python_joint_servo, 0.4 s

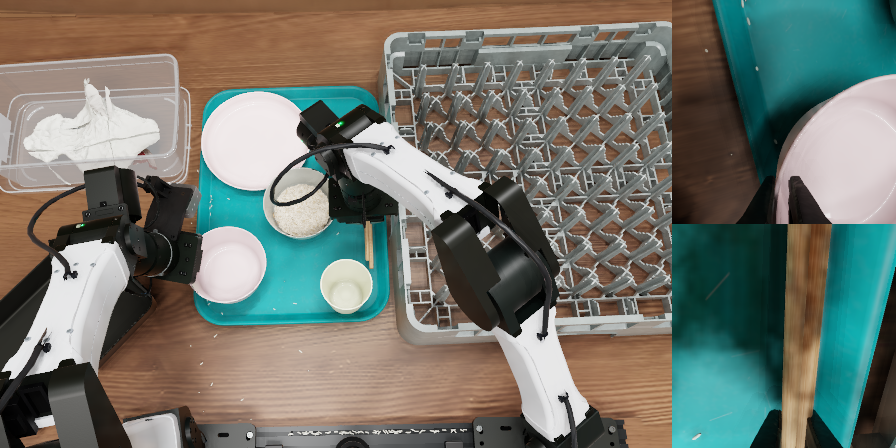R joints 37 133 104 -68 3 37, 345 -17 31, -7 -12 -99, 0 -99 12, 11. L joints 10 84 46 -42 15 21, 274 252 77, 23 -22 -95, -23 -96 17, 6. Camera 30 33 914, 33 0 -95, -2 -100 -1
right.servo_j([0.651, 2.323, 1.814, -1.194, 0.053, 0.647])
right.gripper.move(0.011)
left.servo_j([0.173, 1.463, 0.800, -0.731, 0.253, 0.374])
left.gripper.move(0.006)

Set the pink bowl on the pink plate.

right.servo_j([0.572, 2.126, 2.012, -1.465, -0.009, 0.541])
right.gripper.move(0.000)
left.servo_j([0.078, 1.786, 1.321, -0.835, 0.251, 0.269])
left.gripper.move(0.000)
